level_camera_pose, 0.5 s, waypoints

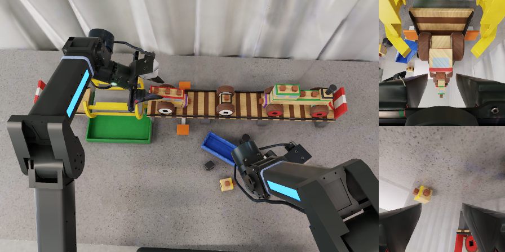R 263 769 128, 63 74 22, -53 21 82, 57. L -90 689 349, 79 62 -2, 2 0 100, 46. Camera 845, -1 94 33, 100 1 0
R566692282563574522447521582057 L478672337579562498502500600046

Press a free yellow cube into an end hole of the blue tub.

R547689282536590523413523543058 L478672337579562498502500600047
